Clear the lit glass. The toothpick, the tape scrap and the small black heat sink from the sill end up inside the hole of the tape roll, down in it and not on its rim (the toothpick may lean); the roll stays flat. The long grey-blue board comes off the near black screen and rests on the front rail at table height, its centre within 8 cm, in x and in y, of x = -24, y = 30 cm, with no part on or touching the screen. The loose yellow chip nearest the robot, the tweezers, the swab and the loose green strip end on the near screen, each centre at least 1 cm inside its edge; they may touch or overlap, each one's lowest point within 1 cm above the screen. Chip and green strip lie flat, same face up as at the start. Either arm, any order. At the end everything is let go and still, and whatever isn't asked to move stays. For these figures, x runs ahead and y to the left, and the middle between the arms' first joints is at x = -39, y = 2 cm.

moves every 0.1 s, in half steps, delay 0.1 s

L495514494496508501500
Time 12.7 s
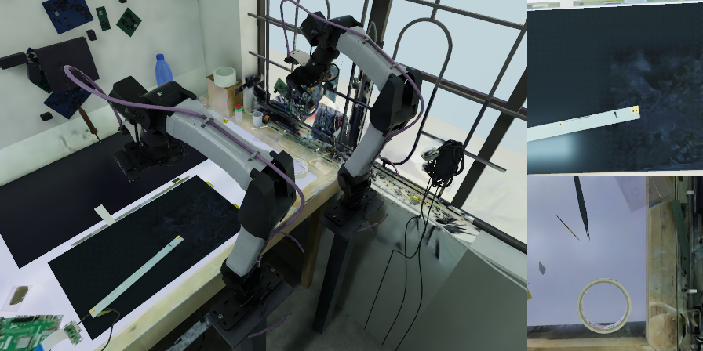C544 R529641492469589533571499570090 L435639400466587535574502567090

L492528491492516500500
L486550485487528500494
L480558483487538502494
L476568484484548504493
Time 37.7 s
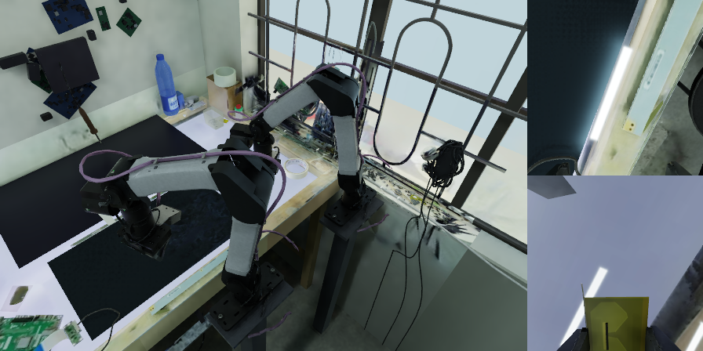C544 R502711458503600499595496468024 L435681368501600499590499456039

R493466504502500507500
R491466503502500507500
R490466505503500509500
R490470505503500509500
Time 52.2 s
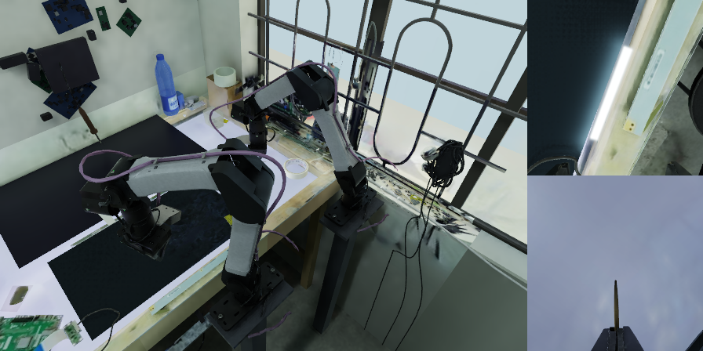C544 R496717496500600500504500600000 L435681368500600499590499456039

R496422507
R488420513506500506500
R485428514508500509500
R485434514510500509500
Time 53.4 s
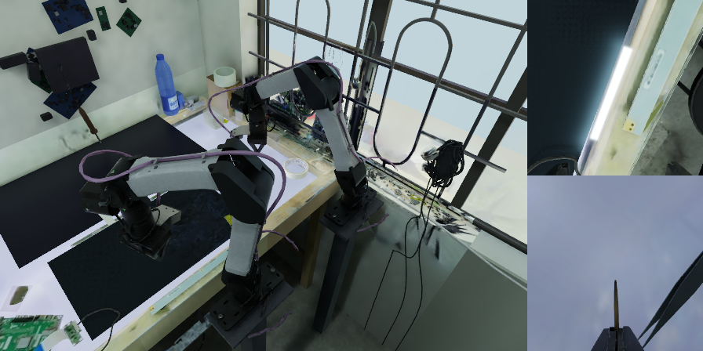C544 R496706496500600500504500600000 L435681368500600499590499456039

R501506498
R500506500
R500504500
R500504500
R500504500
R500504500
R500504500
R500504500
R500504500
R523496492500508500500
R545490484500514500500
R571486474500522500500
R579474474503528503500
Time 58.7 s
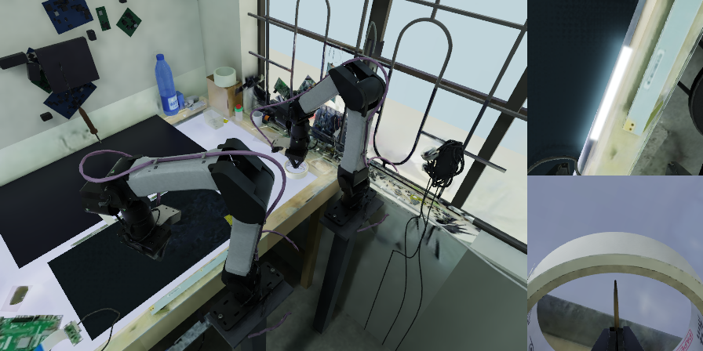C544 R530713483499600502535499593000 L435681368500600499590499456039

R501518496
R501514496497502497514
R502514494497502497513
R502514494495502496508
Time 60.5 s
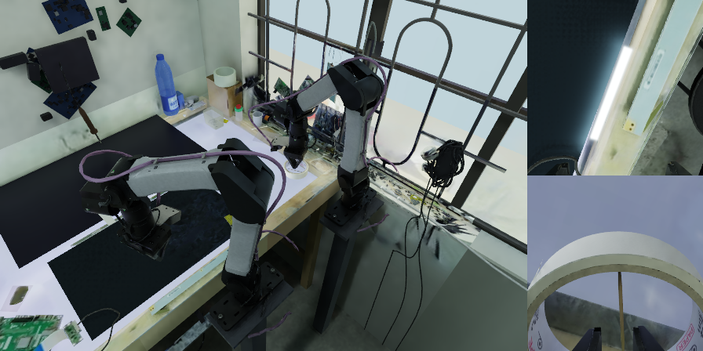C544 R529710483500600500538500592015 L435681368500600499590499456039

R452462479499518502500
R448480480501524504507
R442494478499530504507
R430498476501530504500
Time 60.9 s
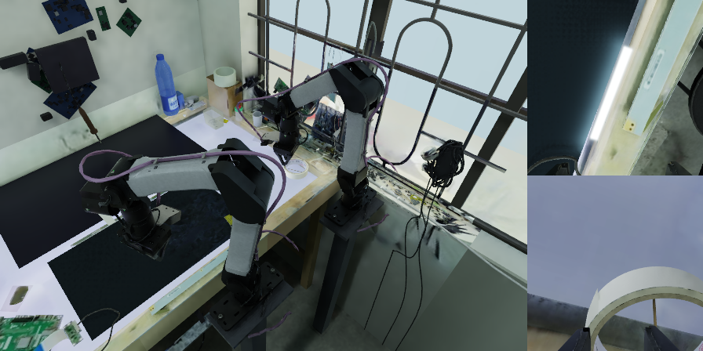C544 R521705481498600502544499590023 L435681368500600499590499456039

R438496485501524504500
R446494492502524507506
R453494498504522507506
R453496498504520507500
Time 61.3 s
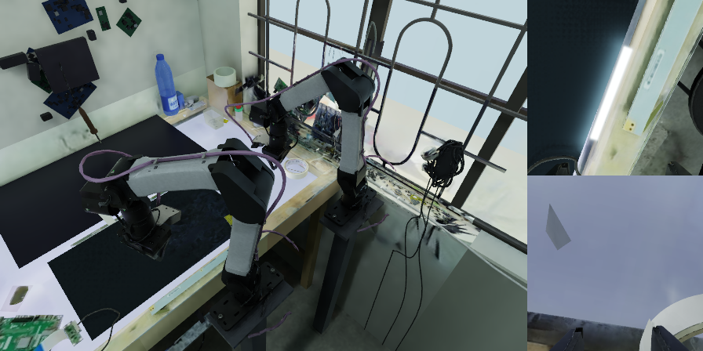C544 R512706477498600502555500584030 L435681368500600499590499456039

R453496496504516507500
R458494500502514507500
R464494502502510507500
R468494503502508507500
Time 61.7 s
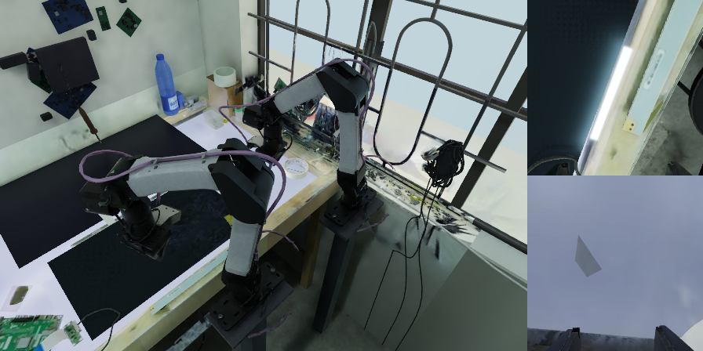C544 R507707475497600502560500580032 L435681368500600499590499456039

R469494499503506505500
R467494498503506505500
R468492501505506506500
R476492503503504505500
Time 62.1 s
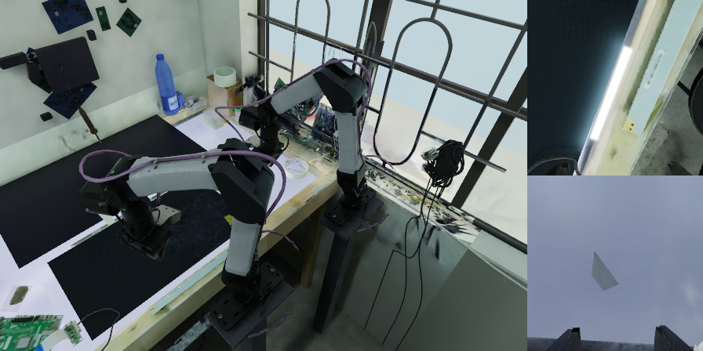C544 R504707475497600502563500578032 L435681368500600499590499456039

R482492505503502505500
R484492505
R486492504
R486492504
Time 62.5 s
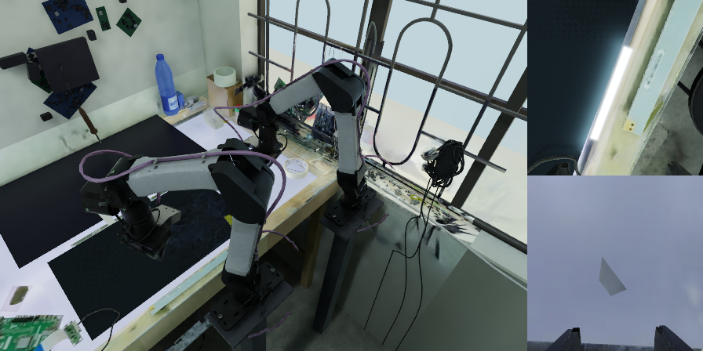C544 R503707475496600503565501576032 L435681368500600499590499456039

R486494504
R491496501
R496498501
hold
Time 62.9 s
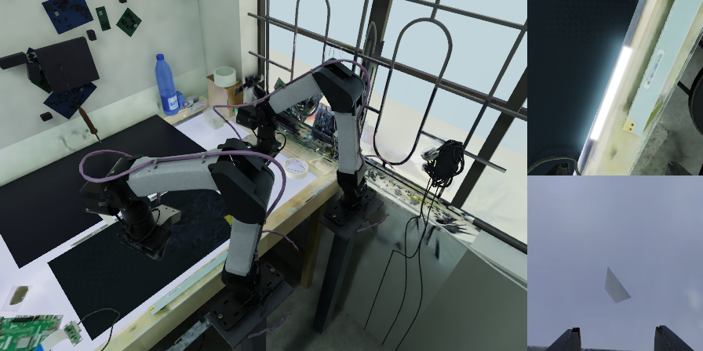C544 R501706475494600504564501576032 L435681368500600499590499456039

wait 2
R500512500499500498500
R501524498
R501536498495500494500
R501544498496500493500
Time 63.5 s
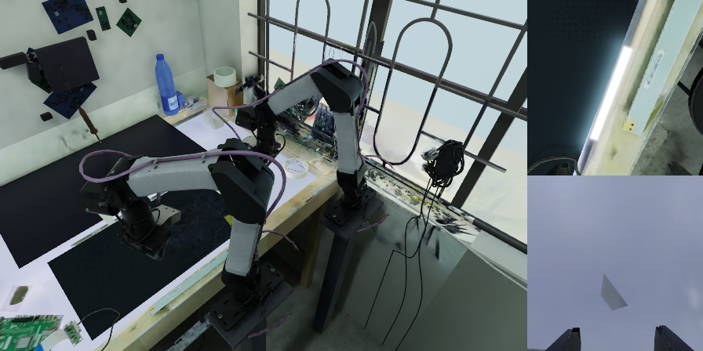C544 R501707475495600503564501577032 L435681368500600499590499456039

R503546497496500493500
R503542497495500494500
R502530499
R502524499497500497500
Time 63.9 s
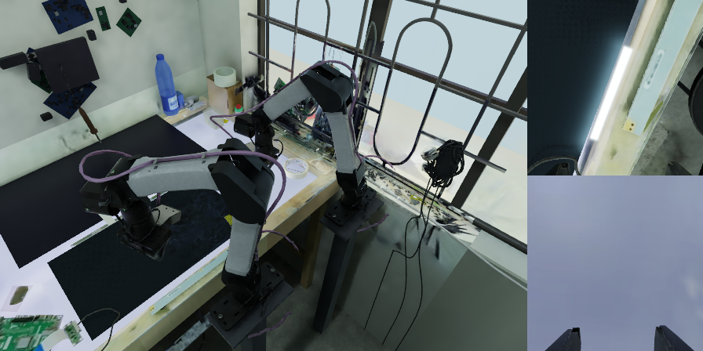C544 R501714475499600501564500577032 L435681368500600499590499456039

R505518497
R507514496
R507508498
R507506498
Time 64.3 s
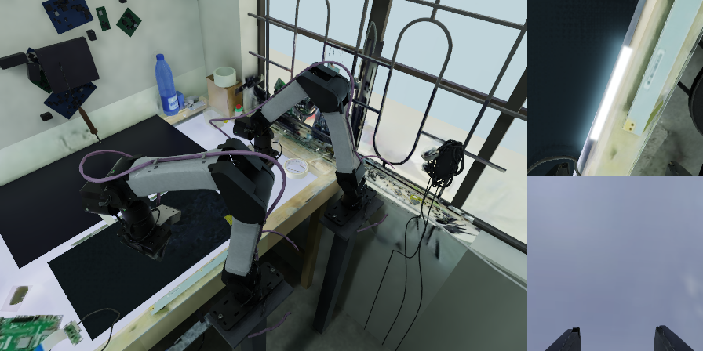C544 R501717475500600500564500577032 L435681368500600499590499456039

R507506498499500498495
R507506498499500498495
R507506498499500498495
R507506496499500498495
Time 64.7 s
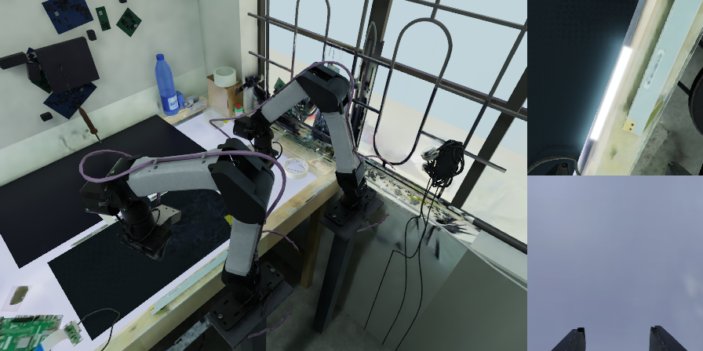C544 R501717475500600501564500577027 L435681368500600499590499456039

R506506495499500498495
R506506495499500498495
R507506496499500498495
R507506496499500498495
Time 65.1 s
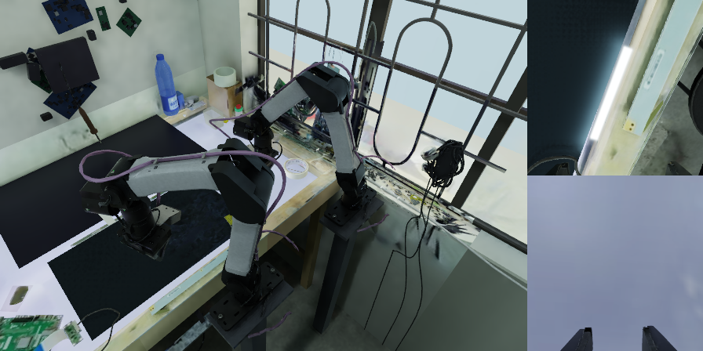C544 R500717475500600501564500577020 L435681368500600499590499456039

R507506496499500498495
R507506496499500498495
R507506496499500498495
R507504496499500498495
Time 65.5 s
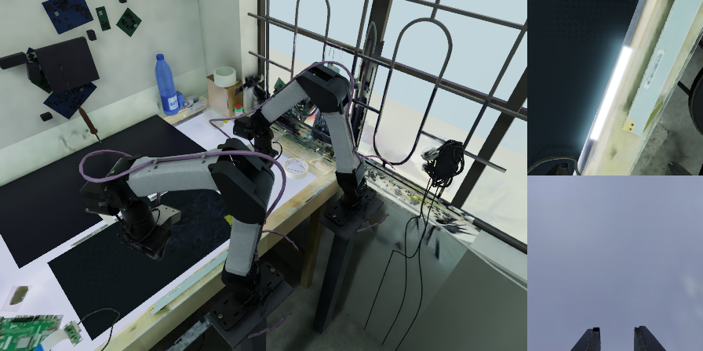C544 R500717475500600501564500577013 L435681368500600499590499456039

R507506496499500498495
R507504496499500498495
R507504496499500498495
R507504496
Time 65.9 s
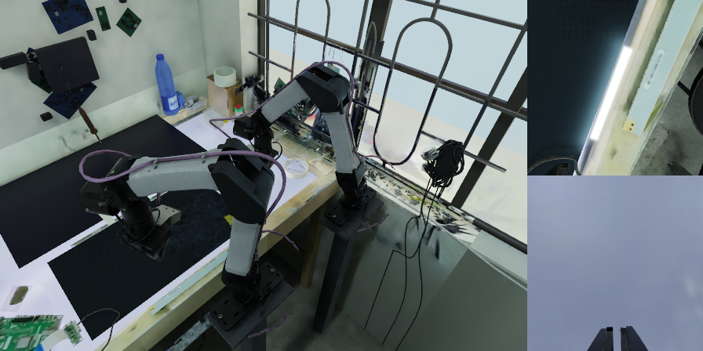C544 R500717475499600501564500577002 L435681368500600499590499456039

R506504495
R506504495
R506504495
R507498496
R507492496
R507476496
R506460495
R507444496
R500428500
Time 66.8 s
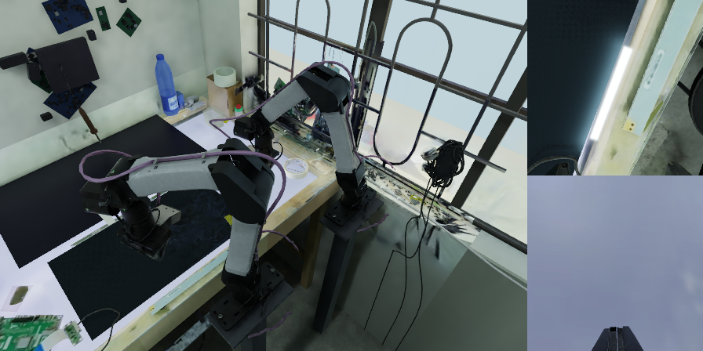C544 R501717475501600500564499577000 L435681368500600499590499456039

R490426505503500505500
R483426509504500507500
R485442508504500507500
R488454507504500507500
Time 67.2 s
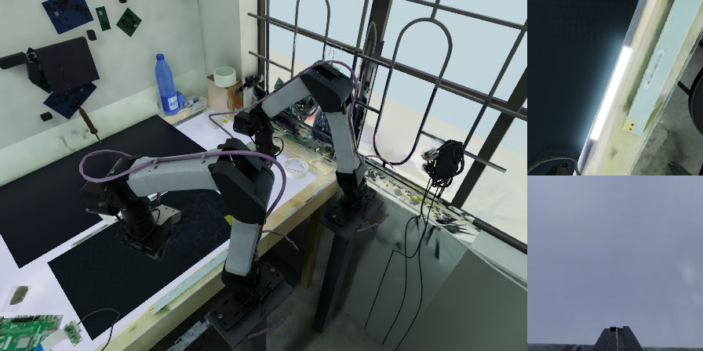C544 R503712474504600498564499577000 L435681368500600499590499456039

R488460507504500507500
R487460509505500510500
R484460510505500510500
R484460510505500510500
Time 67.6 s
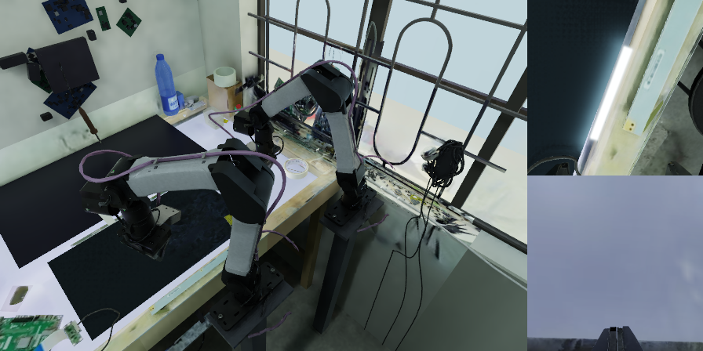C544 R503711474505600498564499577000 L435681368500600499590499456039

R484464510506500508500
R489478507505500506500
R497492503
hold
